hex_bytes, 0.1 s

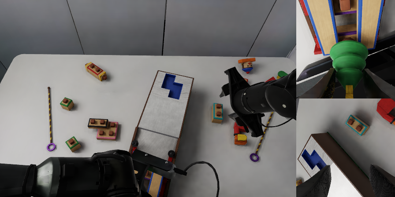R 214 468 317, -8 87 48, 36 48 -80, 50. L -39 551 93, 4 100 0, 94 -4 -33, 35. Camera 665, 0 81 58, 100 0 0

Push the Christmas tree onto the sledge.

80080080080080080078E80D8107F98087F07FBC4E
